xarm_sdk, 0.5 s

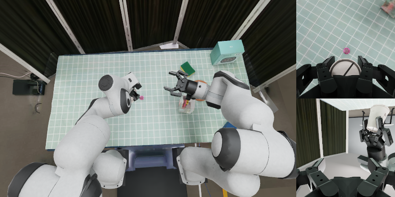R 420 -101 284, 37 93 0, -93 37 0, 85. L 392 84 194, 21 -29 -93, -85 -53 -2, 48. Camera 52 20 1127, 30 -1 -95, -4 -100 0
right.set_servo_cartesian([420.1, -100.8, 284.2, -39.7, 89.7, 28.7])
right.set_gripper_position(848)
left.set_servo_cartesian([391.5, 84.5, 194.3, -178.6, -21.1, -58.8])
left.set_gripper_position(480)

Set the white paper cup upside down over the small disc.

right.set_servo_cartesian([420.1, -100.8, 283.8, -35.4, 89.7, 33.1])
right.set_gripper_position(849)
left.set_servo_cartesian([397.8, 79.6, 185.2, -180.2, -20.2, -58.1])
